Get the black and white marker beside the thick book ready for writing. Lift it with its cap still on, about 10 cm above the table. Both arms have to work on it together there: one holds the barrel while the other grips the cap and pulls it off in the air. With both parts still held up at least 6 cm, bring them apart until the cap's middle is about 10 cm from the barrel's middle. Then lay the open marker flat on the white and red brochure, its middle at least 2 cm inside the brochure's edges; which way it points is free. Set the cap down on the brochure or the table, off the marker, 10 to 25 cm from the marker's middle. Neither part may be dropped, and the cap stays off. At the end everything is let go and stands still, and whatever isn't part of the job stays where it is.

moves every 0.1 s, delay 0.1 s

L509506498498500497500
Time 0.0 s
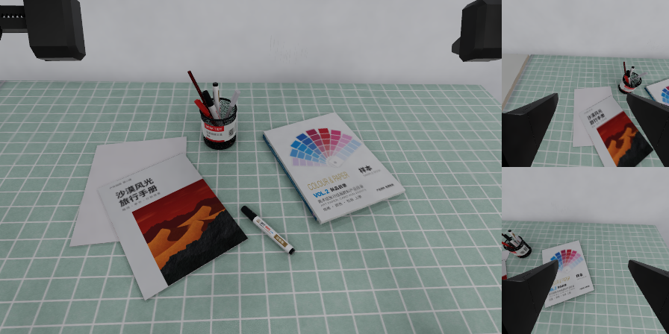C547 R577548356493563577600501509087 L429546344493561579600500509086

L517512496495499494500
L530522495491498490500
L538528493488497487500
L547535491485496487492
L550538490484495488492
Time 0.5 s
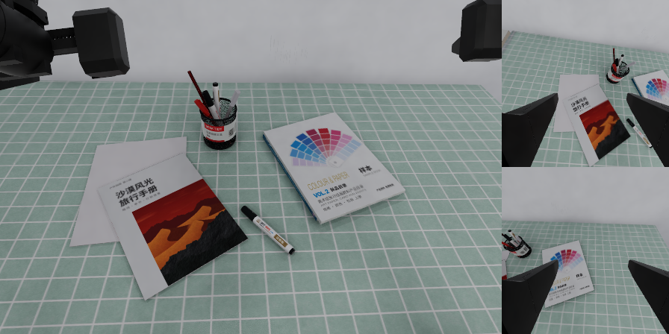C547 R577548356493563577600501509087 L440554342499570571599489512086

L552540490484494490500
L551541491484493492500
L550540491485492495492
L551540490486491497492
L550540490488490500500
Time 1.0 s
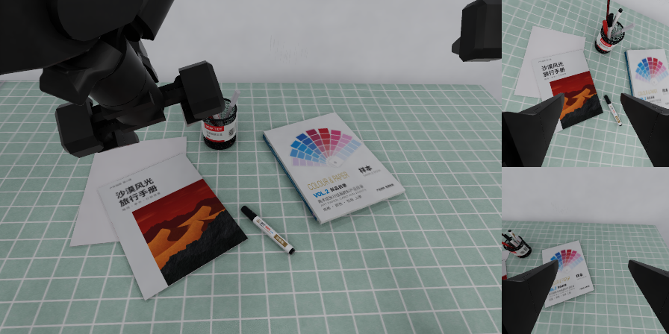C547 R577548356493563577600501509087 L468576337504587548594480529070

L550540491489489501500
L549541491490488503493
L548542491492487504493
L547543491494487506495
L547543492496486507500
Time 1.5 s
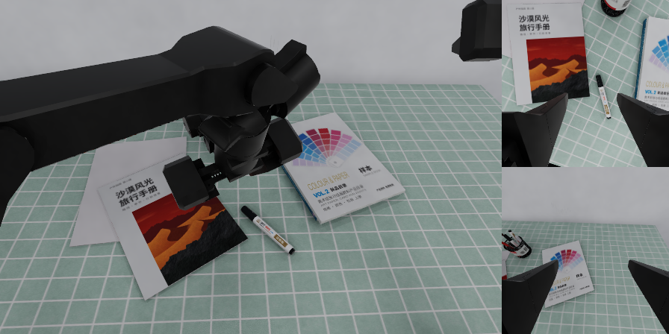C547 R577548356493563577600501509087 L493597332491594533586491550062

L541539493498487507495
L534537495499487506500
L526530496500490505500
L521525497501492505500
L513516498501495503500
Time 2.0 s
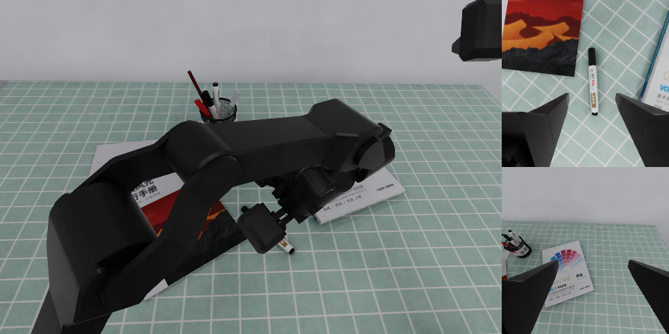C547 R577548356493563577600501509087 L511616329474593527575502566058

L508510499501496502500
L503504500
hold
hold
hold
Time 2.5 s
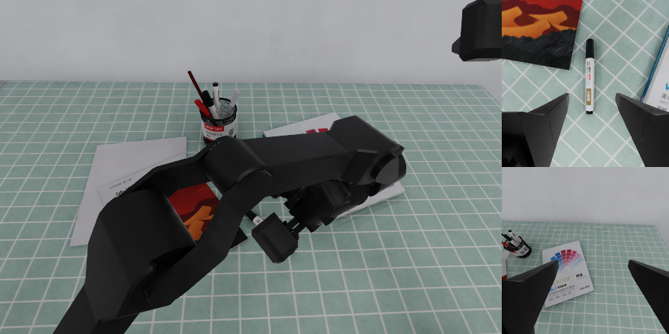C547 R577548356493563577600501509087 L514620329471592527571502570058

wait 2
L499505500500501499493
L499510499500501499493
L499518499500500500491
L499521499500500500493
L499522499500500500491
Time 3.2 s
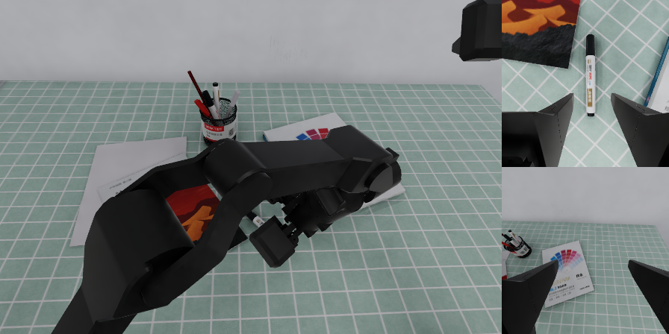C547 R577548356493563577600501509087 L513624328471592527572502569042

L500519500
L499514499499500500494
L500509500
L499507500
L499506500
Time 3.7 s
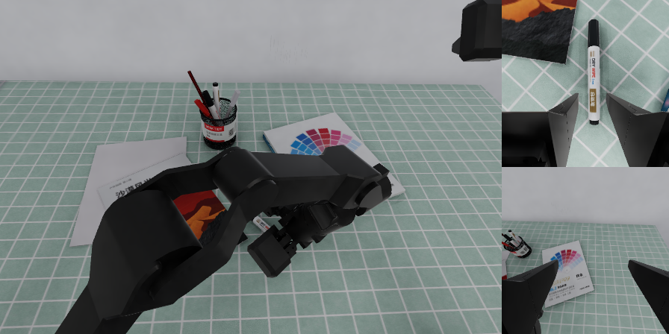C547 R577548356493563577600501509087 L513631328471592527572502569034

L499505500500500500495
L500503499500500500495
L500502500500500500469
L500501500500500500474
L499501500500500500486
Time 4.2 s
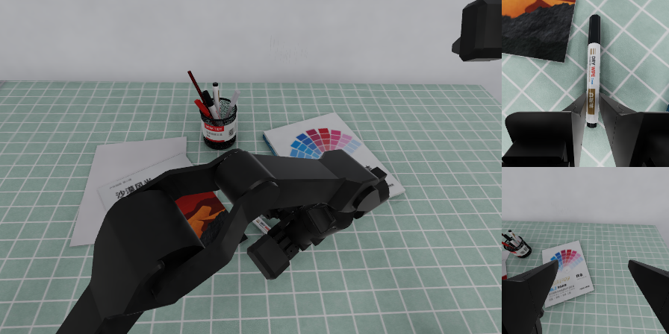C547 R577548356493563577600501509087 L513633328471592527572502569013

L500500500500500500489
L499501499500500501489
L500501500500500500489
hold
hold
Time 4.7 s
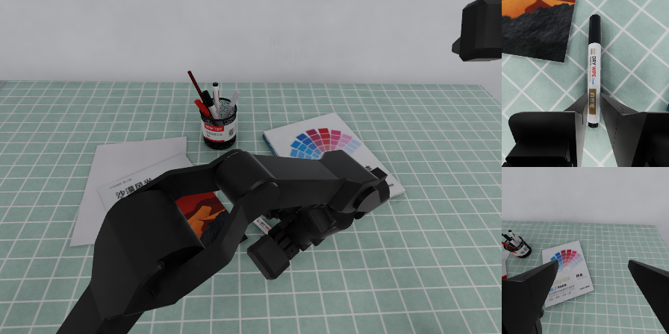C547 R577548356493563577600501509087 L513633328471592527572502569012

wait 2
R496505497499497498500 L498490499
R492510494499494497500 L496480498
R487518490498489495495 L497478499500510500490
R482522488497485493495 L498483500501520499490
R478526486497482492500 L497487501501528499490
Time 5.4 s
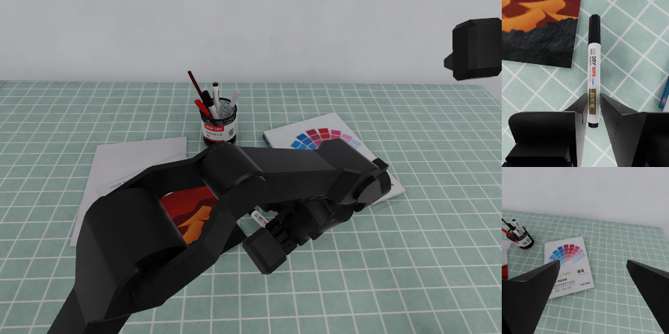C547 R574553353488565575598496519081 L511627327473592528577503563012

R476528484498480492500 L495485501501530500490
R475527484499479492494 L494483501501531500490
R475528484498479491494 L494484501501530499490
R475527485498479492495 L494486500500530499490
R475526485499479493500 L493486501501531499490
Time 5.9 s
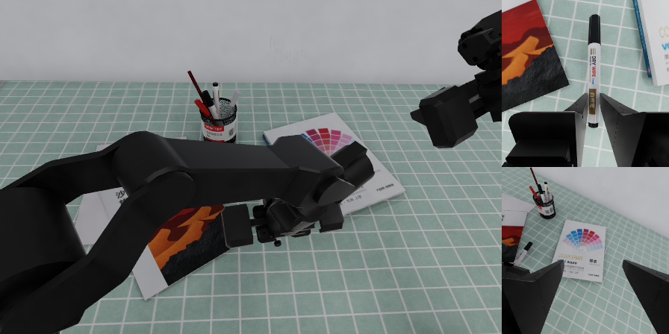C547 R562566345473571565584484552074 L508620328492592537599502516011

R475526486500479493493 L492486501501531500490
R474526486500479493500 L492487501501531500490
R473525486500479494495 L491487502501531499490
R473524487500479494500 L491489501500531499490
R473523488501478494500 L490489501501531499490
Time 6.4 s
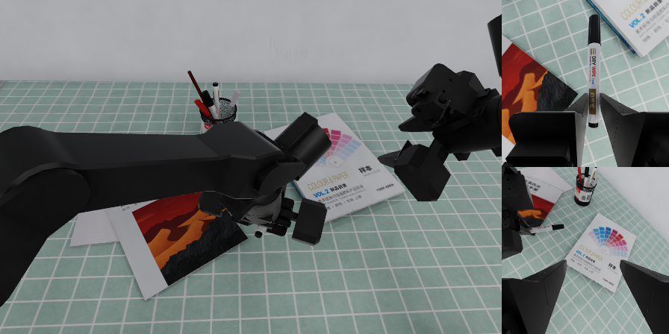C547 R549579338459575552557476579066 L504614328513593535593501464011

R472522488501478494500 L489489501501531500490
R472521489501478495493 L488490501501530499490
R471521489501478495493 L488491501501530499490
R470520491502478496500 L488492500501531499490
R469520491502478496500 L487492501501531500490
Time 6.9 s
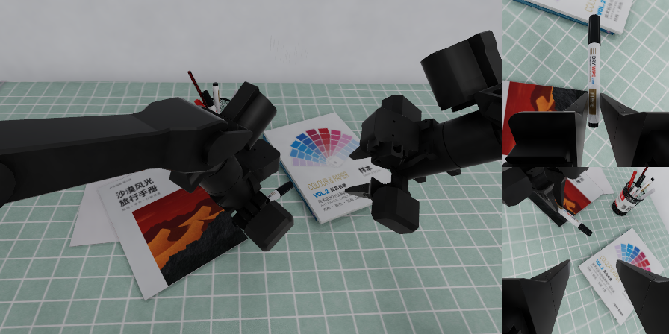C547 R536589333450578537524471593057 L498611329529593524566499425011

R471516493502480497493 L488493501501528500490
R474513494502483497493 L489494502501525499490
R478509497502486498500 L492496501501519499490
R482506498501489499500 L494497500501515499490
R487504499500493499500 L497498500500510500490
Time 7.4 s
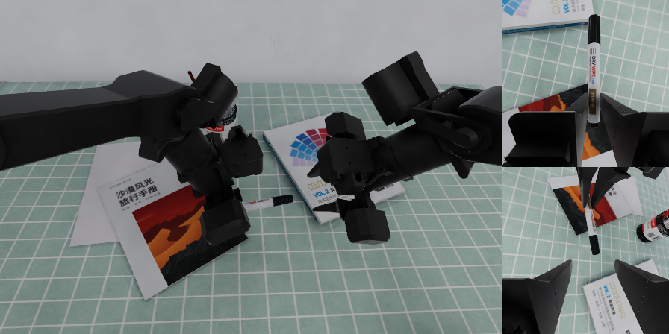C547 R522597329444580521490468594053 L492608329538592508524498403011

R492503499500495499500 L498498501500507500490
R497501500 L499499501501503500490
L501498501
hold
hold
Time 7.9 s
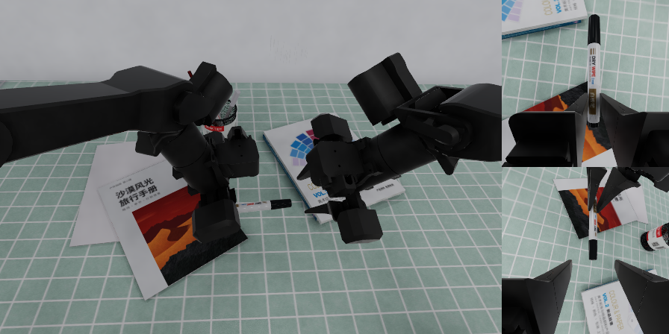C547 R519598329443580518484468593053 L491609329538592505516498401011

L500498500
L500498500
hold
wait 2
R497504502500501500494
R495508504500501500494
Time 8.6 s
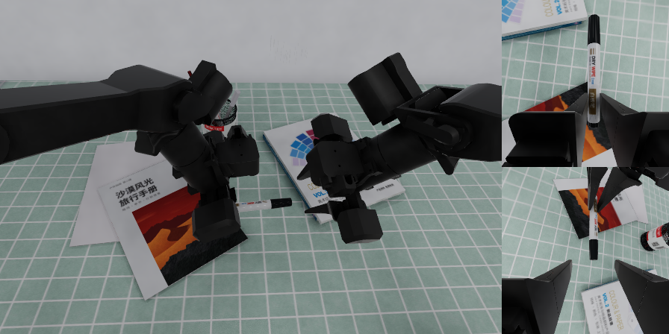C547 R519598329443580518484468593050 L491608329539592505516499401011

R491513505500502500494
R489517506
R489517505500501501493
R490514504
R493510503500500500495
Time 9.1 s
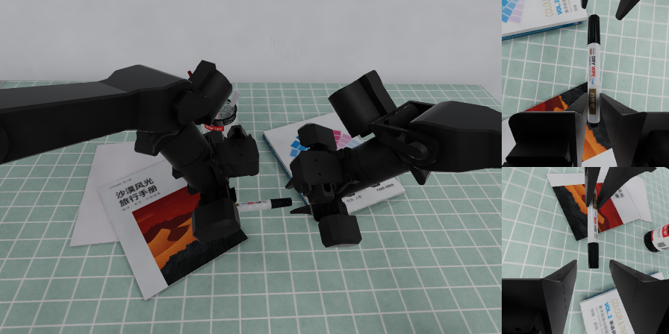C547 R514605331443580519486468594037 L491608329539592505516499401011

R494507502
R496505502
R496504502
R498503501500500500494
R499501501500500500494
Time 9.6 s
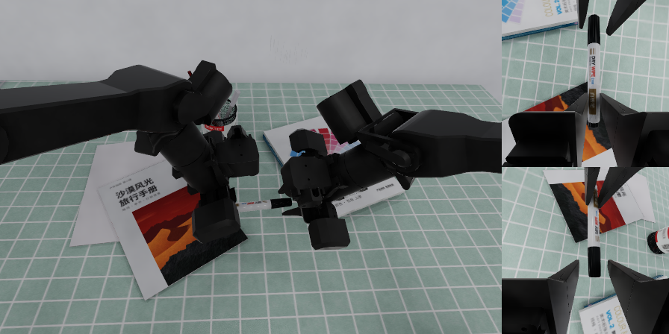C547 R512608332443580519486468594032 L491608329539592505516499401011

R499501500500500500471
R500501500500500500473
R500501500500500500485
R500500500500500500487
R499499500500500501487
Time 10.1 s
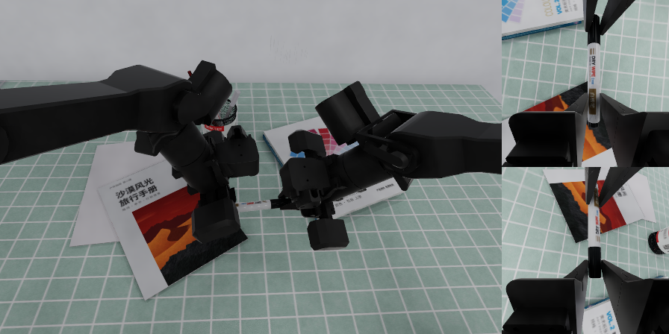C547 R512609332443580519486468594014 L491608329538592505516499401011

R500500500500500500487
R502500500
R502500500 L498500499
R504500501 L497500499
R504500501 L495501500
R506500501 L493501500
